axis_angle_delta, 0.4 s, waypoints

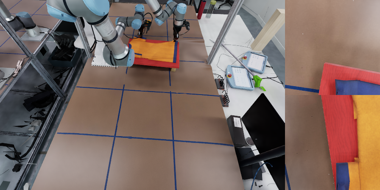R 313 186 127, 2 25 -97, -22 -94 -24, 12. L 643 136 131, 1 7 -100, 12 -99 -7, 11. Camera 400 -1130 979, -3 57 -82, 100 6 0

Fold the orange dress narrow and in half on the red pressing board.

right position: -0.5 -6.1 2.2; rotation: 0.99 -0.15 0.00 8.8; gripper: 0.0
left position: -0.8 -6.3 2.0; rotation: 0.99 -0.11 0.01 13.1; gripper: 0.0
